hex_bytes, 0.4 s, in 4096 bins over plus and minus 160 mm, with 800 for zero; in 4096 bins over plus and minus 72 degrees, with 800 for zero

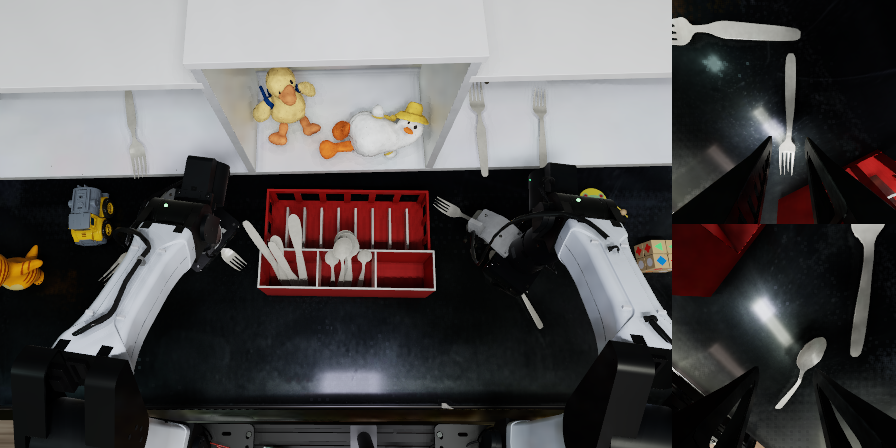R 267 793 136, -11 99 -8, 64 13 76, 52. L -239 796 194, -20 97 17, 61 -1 79, 33. Camera 848, -2 96 27, 100 2 0

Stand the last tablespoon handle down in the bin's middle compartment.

8397EA8347DD7A67FB6D5800800800800800800A70
